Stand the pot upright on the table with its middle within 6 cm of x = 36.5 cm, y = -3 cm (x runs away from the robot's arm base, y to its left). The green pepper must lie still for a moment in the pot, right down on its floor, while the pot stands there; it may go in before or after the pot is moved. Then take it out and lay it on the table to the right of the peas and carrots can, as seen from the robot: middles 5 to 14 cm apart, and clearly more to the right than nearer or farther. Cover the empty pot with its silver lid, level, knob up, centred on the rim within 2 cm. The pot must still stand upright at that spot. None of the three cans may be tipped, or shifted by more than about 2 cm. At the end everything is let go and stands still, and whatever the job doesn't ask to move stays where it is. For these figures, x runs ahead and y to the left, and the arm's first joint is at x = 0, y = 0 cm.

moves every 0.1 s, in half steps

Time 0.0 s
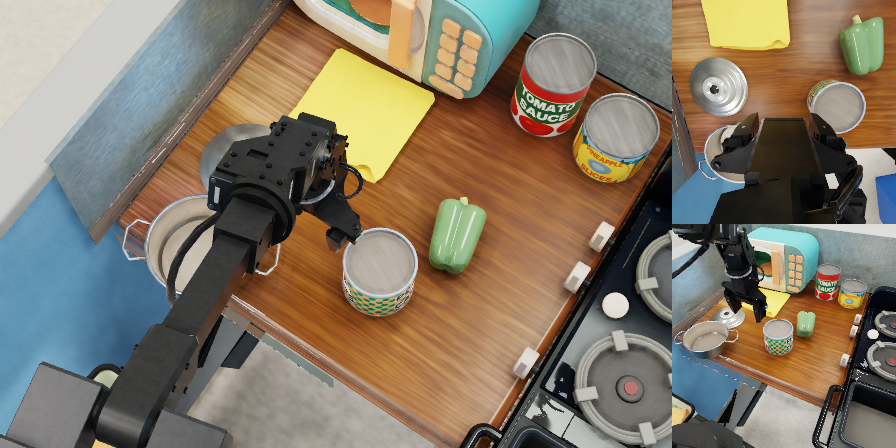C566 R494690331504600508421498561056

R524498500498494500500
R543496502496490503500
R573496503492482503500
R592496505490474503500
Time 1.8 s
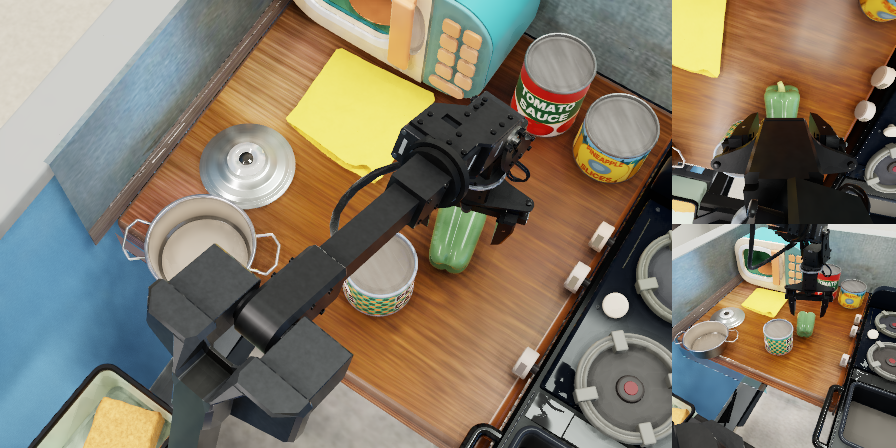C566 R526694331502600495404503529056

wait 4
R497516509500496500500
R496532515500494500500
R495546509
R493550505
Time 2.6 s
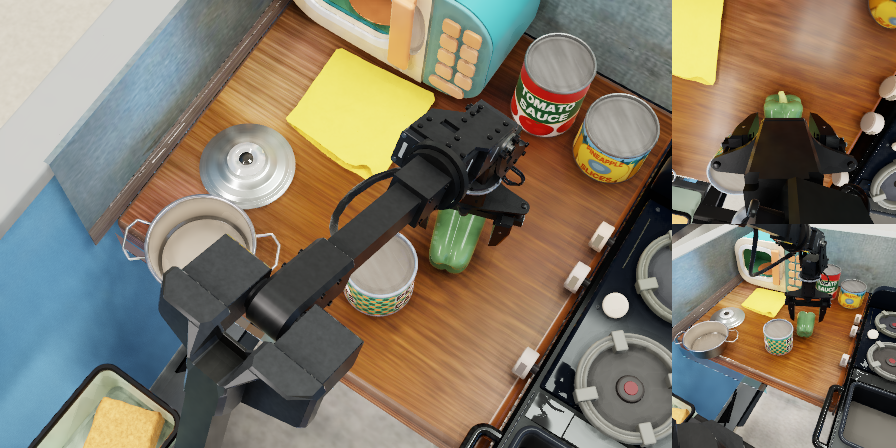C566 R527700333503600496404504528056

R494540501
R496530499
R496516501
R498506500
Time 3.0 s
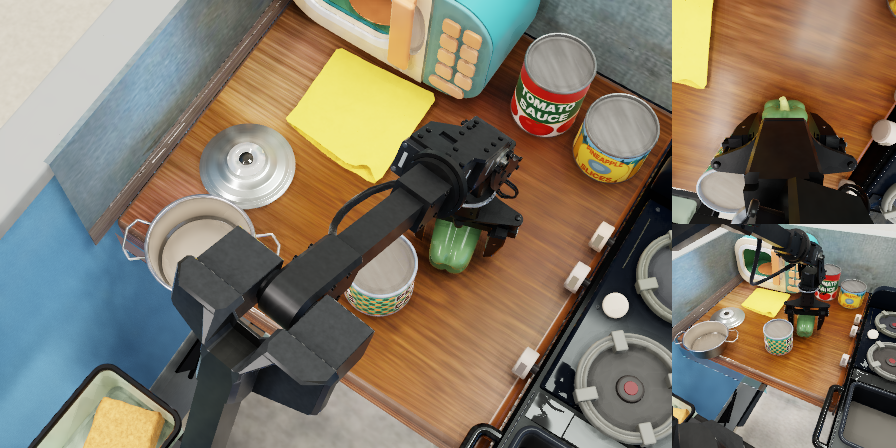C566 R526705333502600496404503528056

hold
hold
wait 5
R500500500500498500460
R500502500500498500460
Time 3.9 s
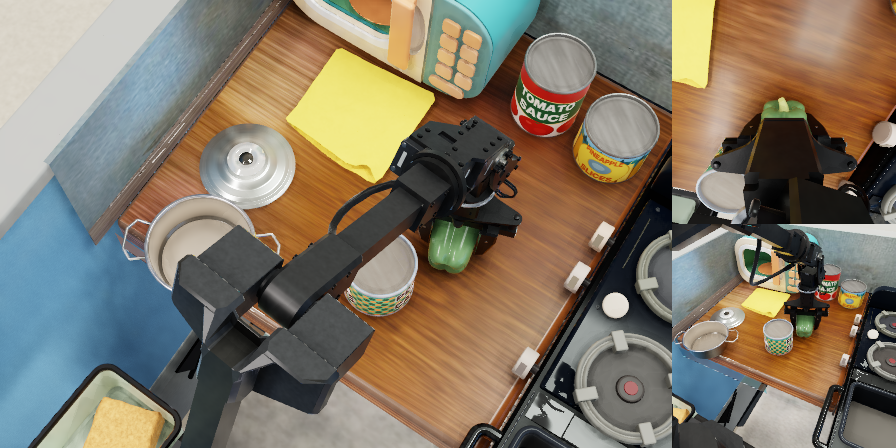C566 R526705333502600496404503526043

R500500502500500500460
R500500500500500500460
R500500500500500500460
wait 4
R500476500
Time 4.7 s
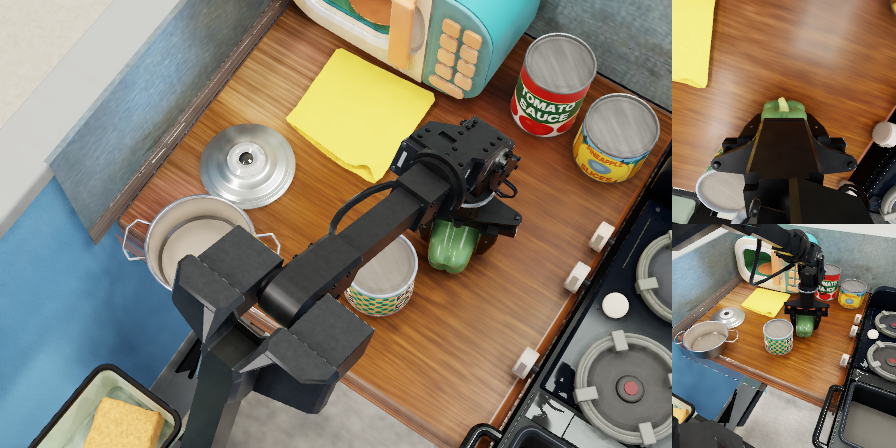C566 R526705333502600496404503526043

R500452500500502500490
R498422500500510500490
R503400504504518497490
R484406504505522495490
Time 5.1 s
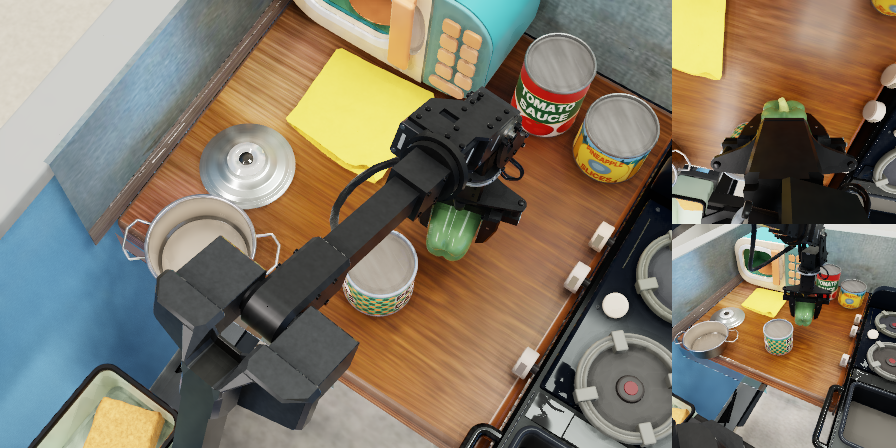C566 R524694332499600493406502535043

R462422502503522495490
R427452497504526497490
R400474495504532497490
R381488489500536500490
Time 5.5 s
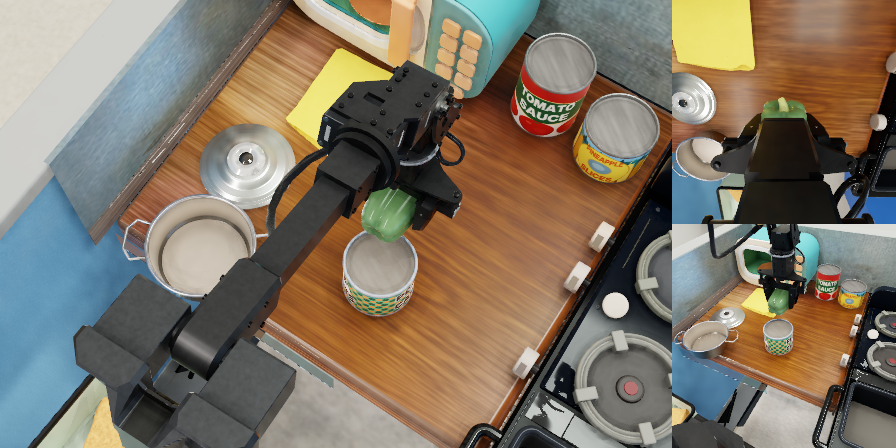C566 R508686332498600493418503557043

R377490492502538498490
R375490490504536497490
R375490490504536497490
R383492491502530498490
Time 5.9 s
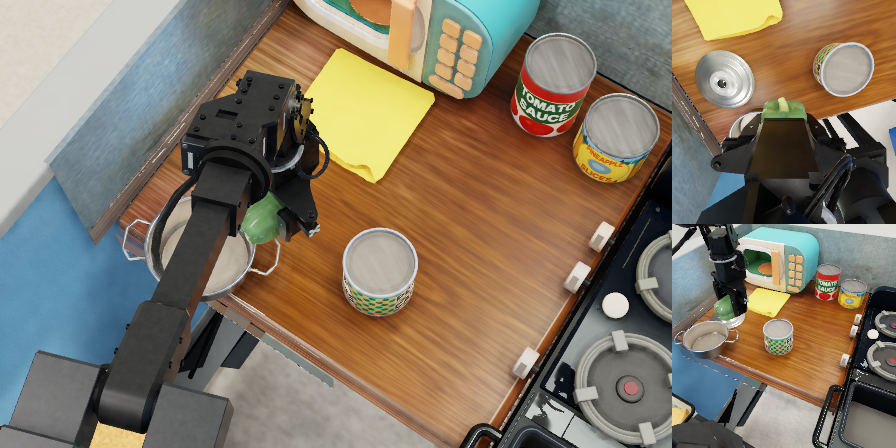C566 R483685331498600493440504580043

R392496492502522498490
R422516493504514497490
R447536494504508497490
R477540493500506500490
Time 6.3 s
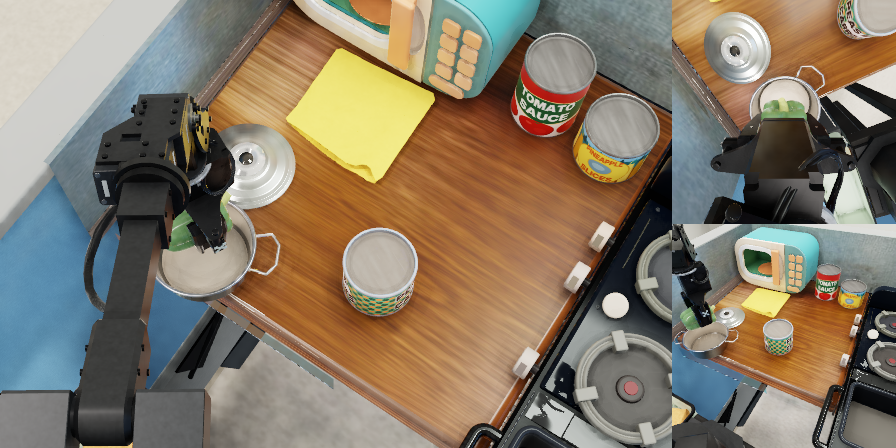C566 R469689331499600496450503586043

R493538497500502500490
R502520500
R502508498
hold
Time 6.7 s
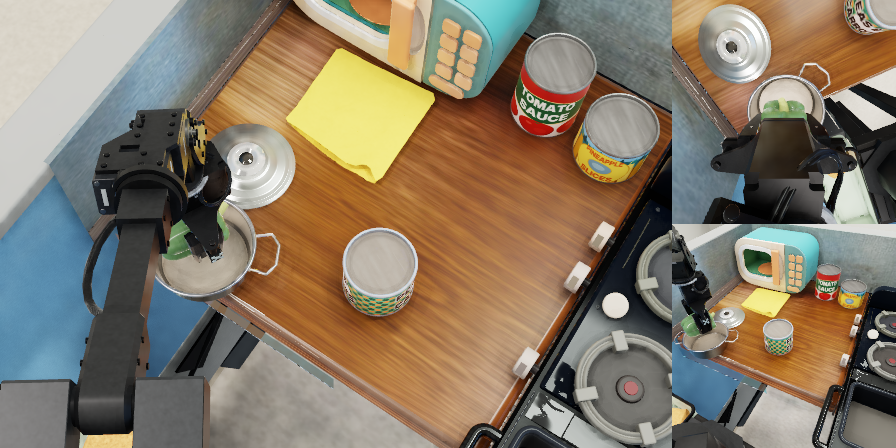C566 R468693330499600496450503586043

hold
R502516502
R502536502
R500546500
R502548498
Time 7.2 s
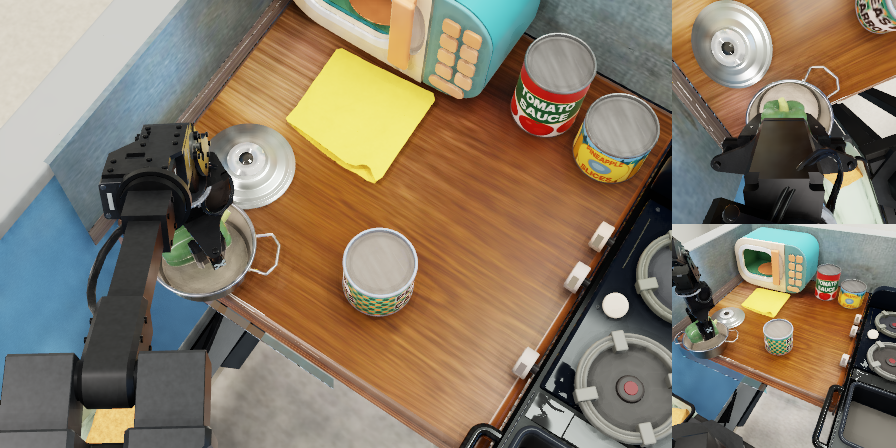C566 R468700331499600497450502587043

R501536496
R503526495
R502512500
R502504500
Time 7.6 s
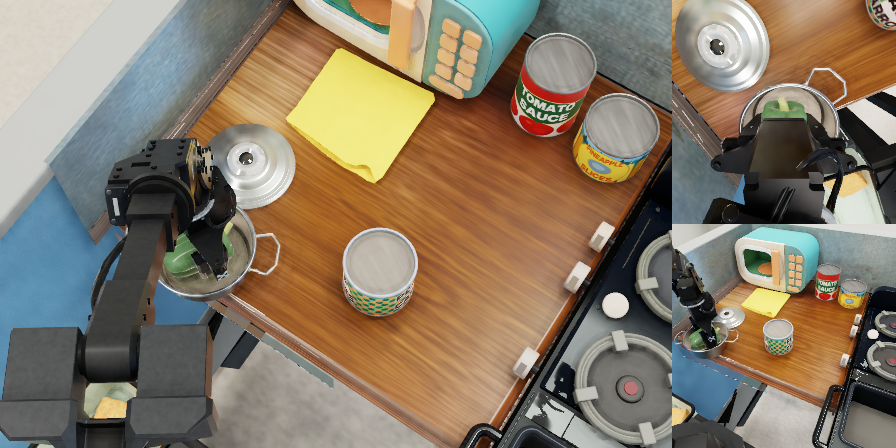C566 R468704331499600496450503587043

hold
hold
R502500500500502500514
R502498500500500500507
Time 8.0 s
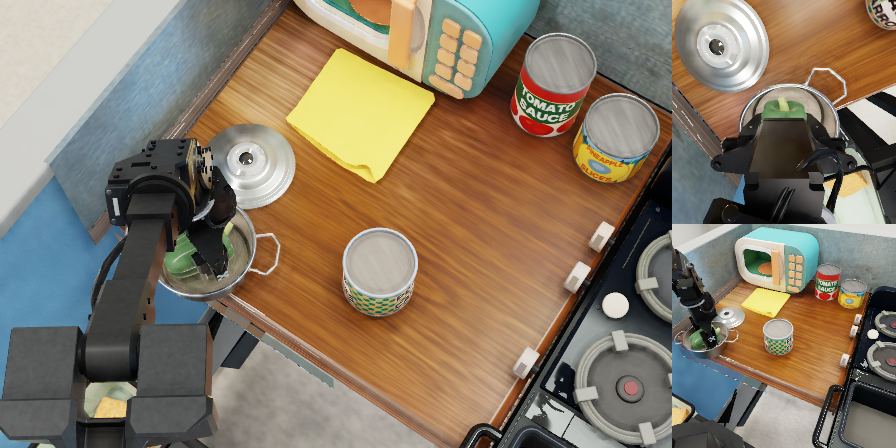C566 R468704331499600496450503587048

R502498500500500500505
hold
R500480500
R500464500
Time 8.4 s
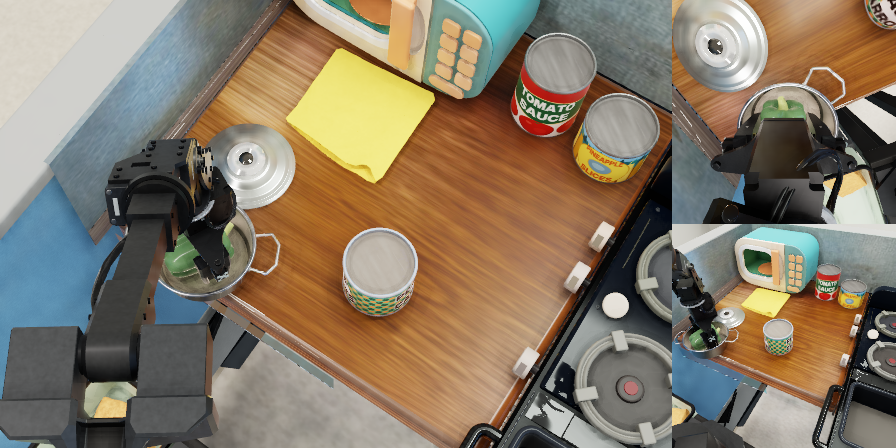C566 R468704330499600494450504587051

R502446500
R502432502509500503500
R512448486517502508500
R521468465522500511500
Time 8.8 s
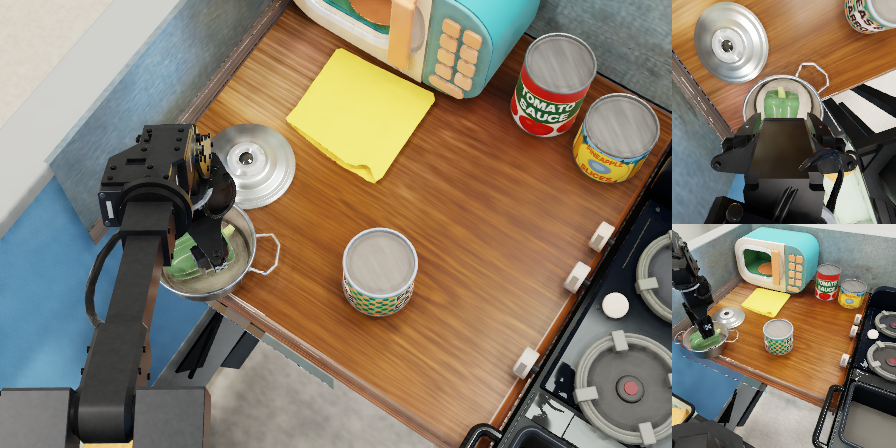C566 R469694328496600500449498586051

R529484449522502511500
R533494447522504511500
R523506464515504508500
R515516482509506505500
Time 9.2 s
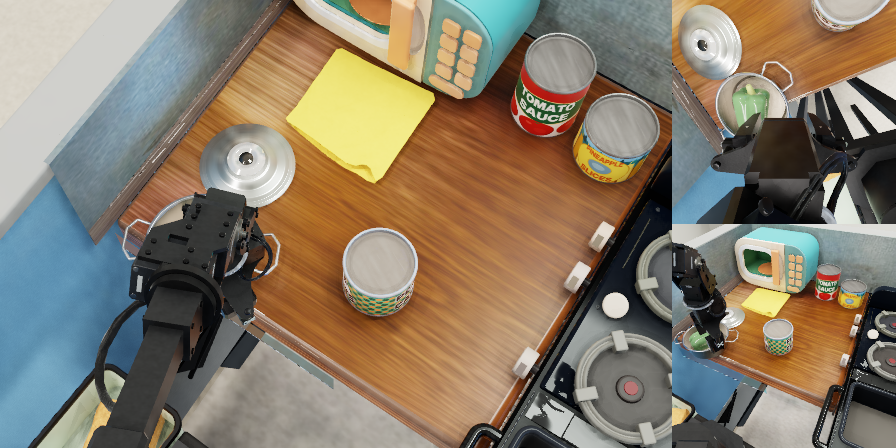C566 R474695319490599511450485585051

R505512493505504503500
R502502498
hold
hold
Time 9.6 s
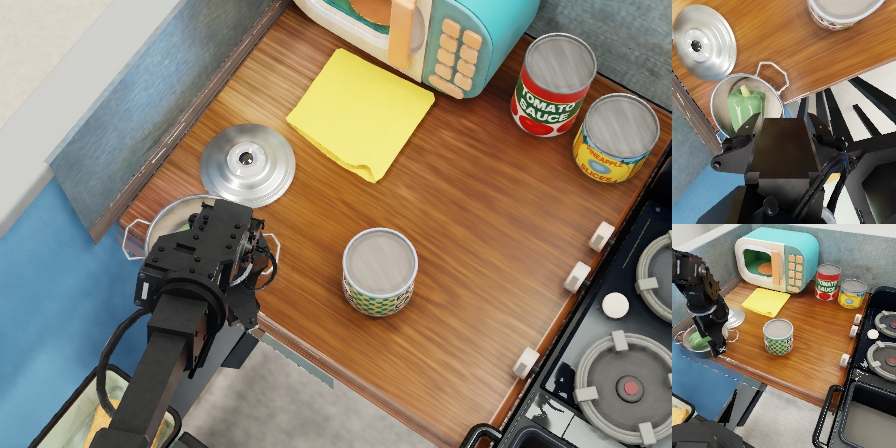C566 R474696319489599512451485586051

R500502502502500502470
R498508502502500502470
R498520502500500500484
R496528503
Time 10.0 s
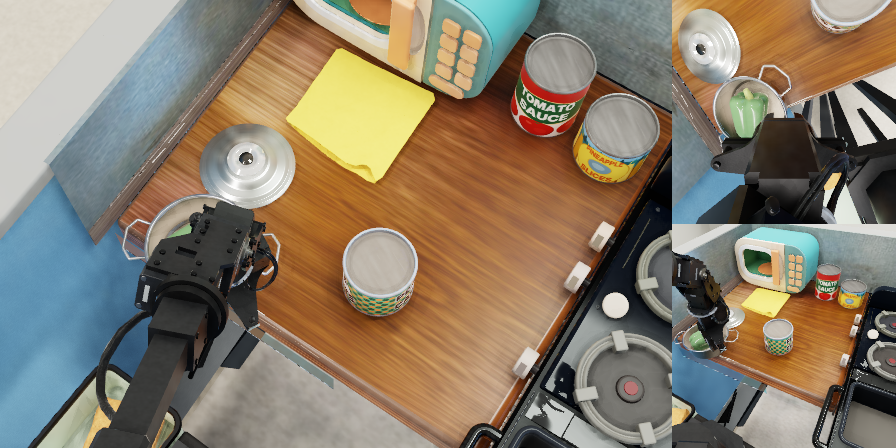C566 R475697320490598515451482585022

R492534503
R492540503
R492534503
R492528499
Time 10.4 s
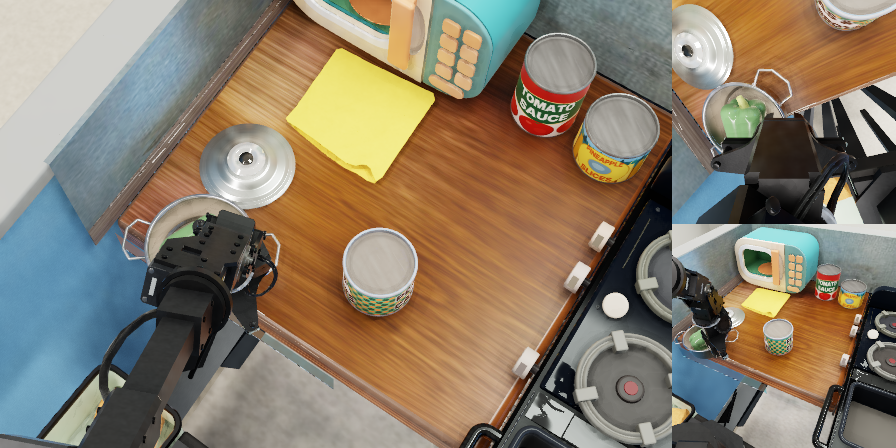C566 R474704321490598515452482586022

R494516499
R495508497
R496502499
R496502499
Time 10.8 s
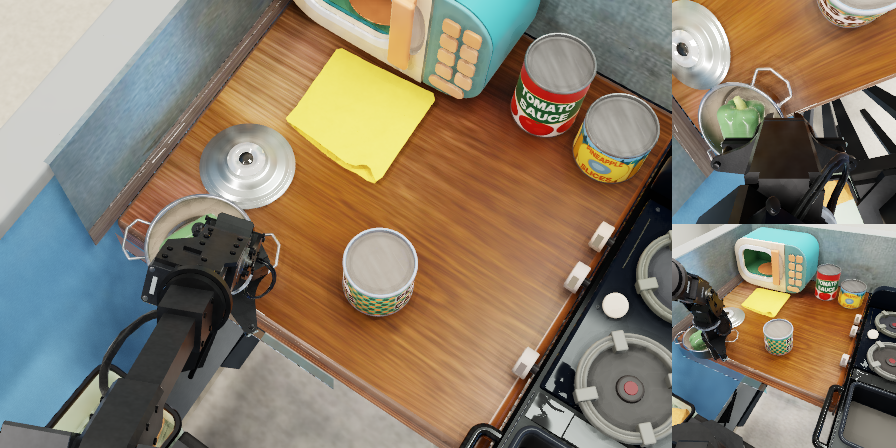C566 R474705321489598515452482586022

R498502498
hold
hold
hold
hold
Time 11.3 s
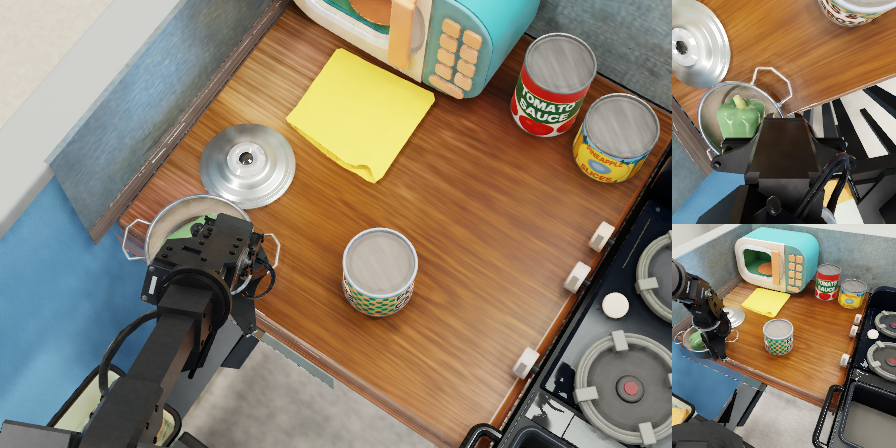C566 R473705321489598514451482586022

R500500500500502500478
R498500500500500500478
R500500500500500500492
R500500500500500500493
R500500500500500500493
R500500500500502500493
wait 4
R500478502
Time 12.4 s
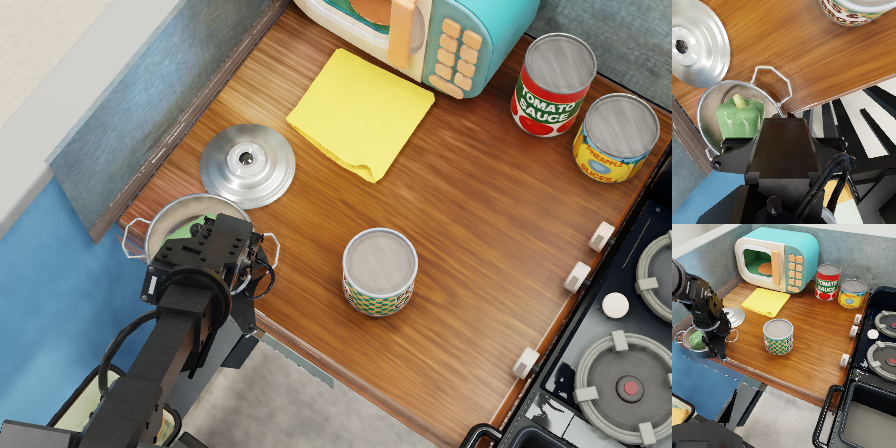C566 R473705321489598514451482586007

R500456500
R500432500
R503408510506504499493
R521404519510508499493
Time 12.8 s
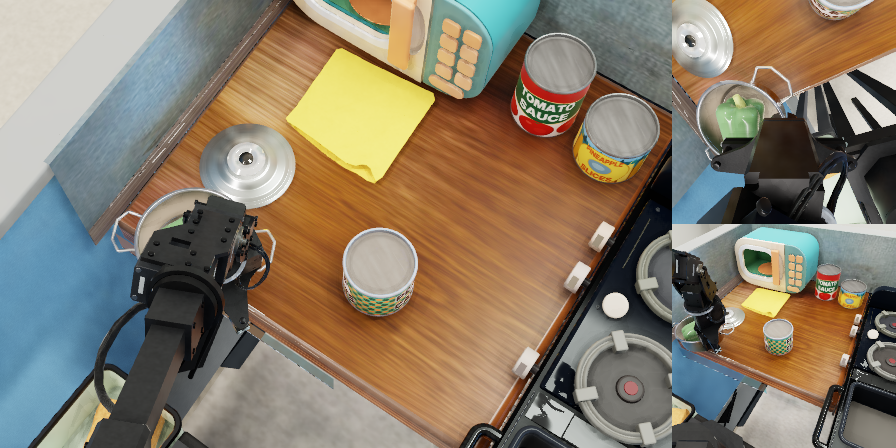C566 R473696318488599508453487587007

R537414515510506497493
R569444514508510497493
R595468516508512497493
R619484515504518499493
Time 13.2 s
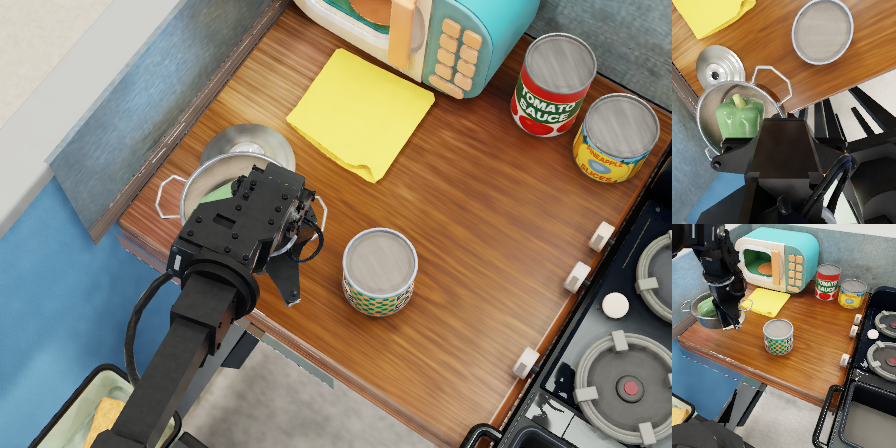C566 R486685321490599513455484588007

R627490513502518502493
R635492512502520500493
R635492512502520500493
R629494511502518500493
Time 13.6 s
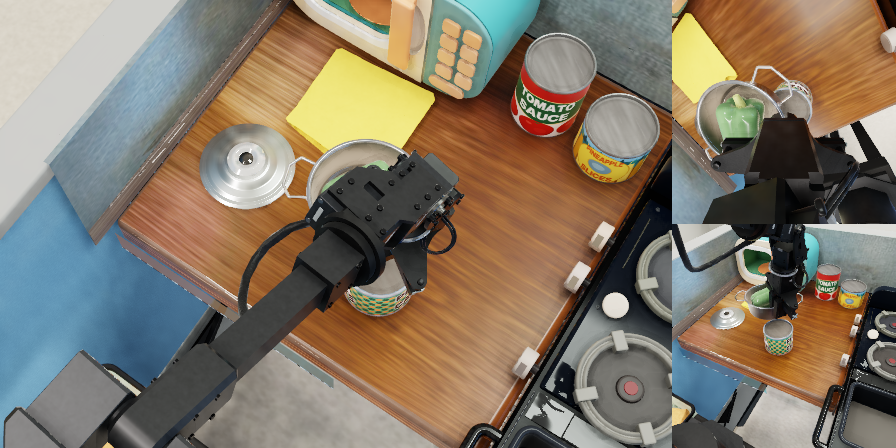C566 R512686324491599513464485592007

R623494510502516500493
R602510507502514502493
R586522505504512499493
R553550502502510500493
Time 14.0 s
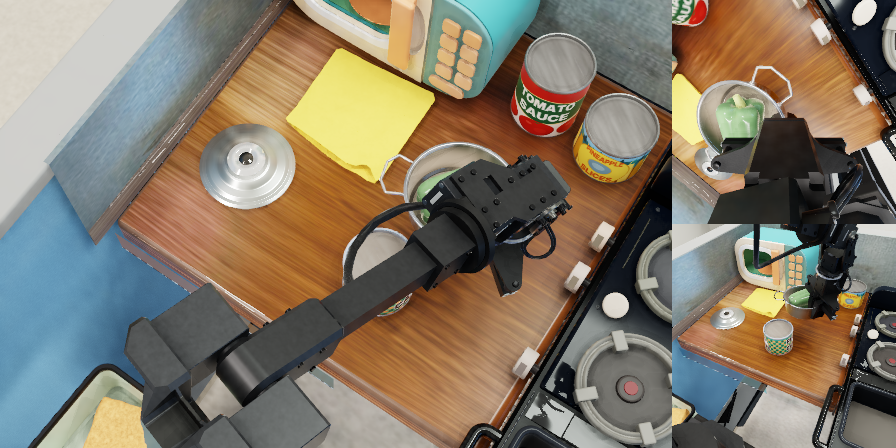C566 R528689325489599512471485594007

R528570500502510500493
R510568501502506500493
R503562495
R504540497
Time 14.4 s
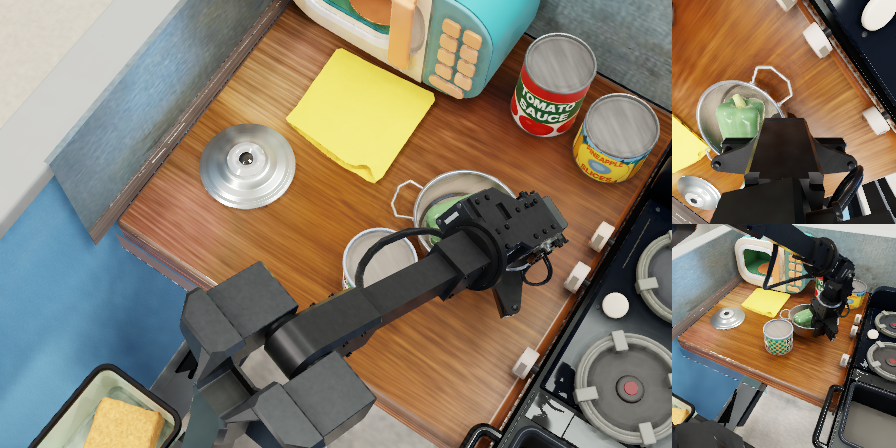C566 R531704325491599514474484595007

R506526499
R506512499
R506500499
R504500497
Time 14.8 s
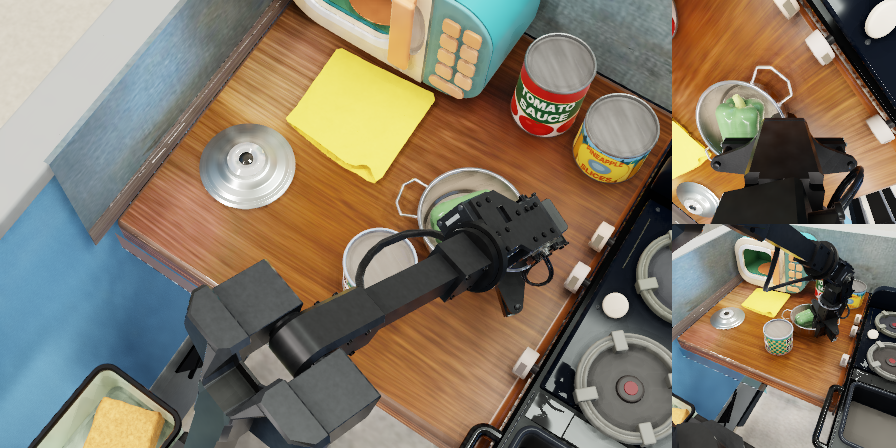C566 R532705326493598516473483595007

R504500497
R504500497
R504498497
R504498497
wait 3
R502500500500502500514
R502498500500502500514
R503480495500500500511
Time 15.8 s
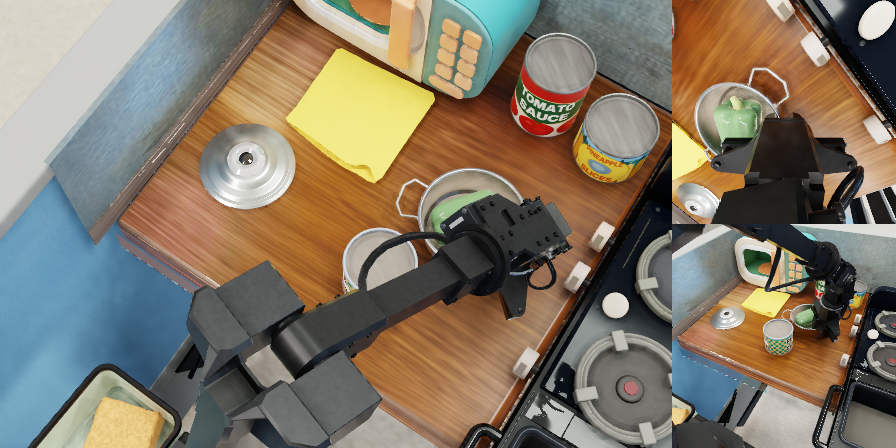C566 R532705326493598516475482595019

R501460494
R501440492496500499500
R503424491493500495500
R500436516489500492500
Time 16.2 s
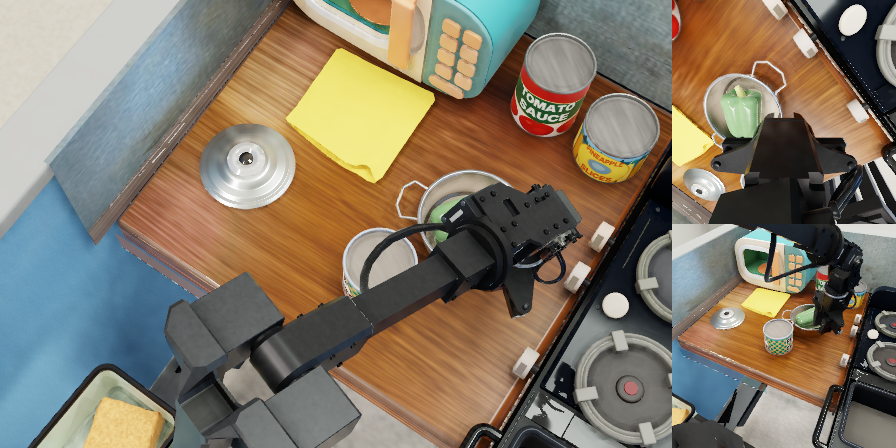C566 R532696323492599511476487596020

R492456540485500492500
R481478563481494493500
R477490574479494493500
R478514556485494496500
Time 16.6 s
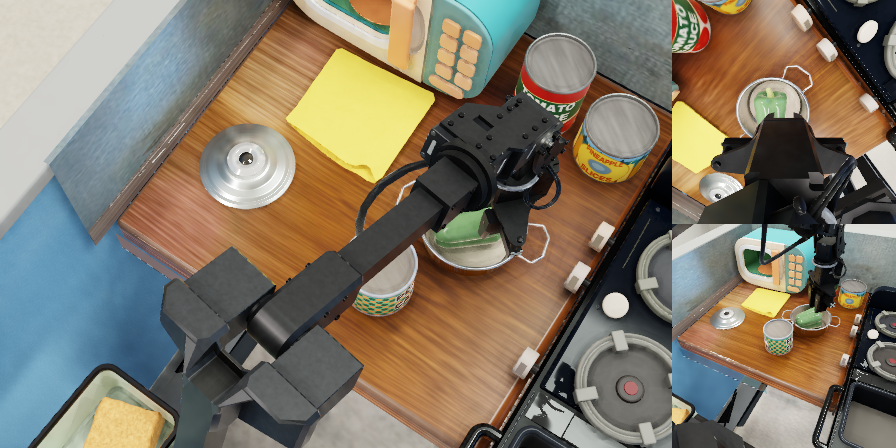C566 R530691334497600499476500597020

R483524537493494497500
R490514516
R497504509
R499496508
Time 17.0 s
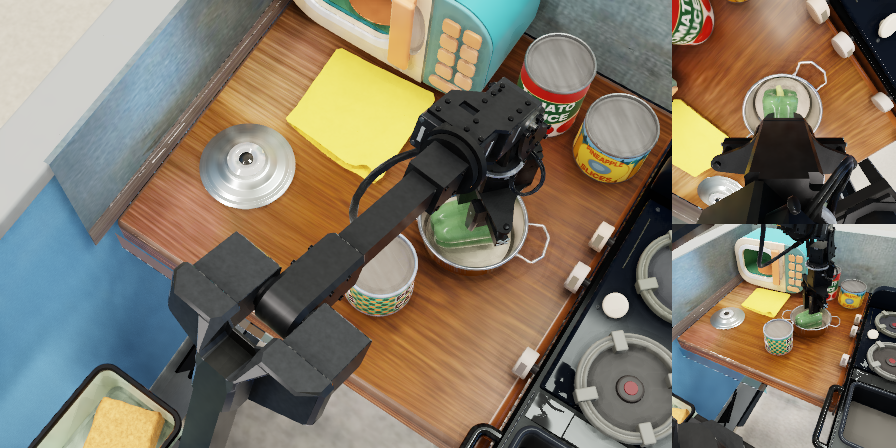C566 R529694335496600496475503597020

R497496507
R497498507
R497498507
R499498504
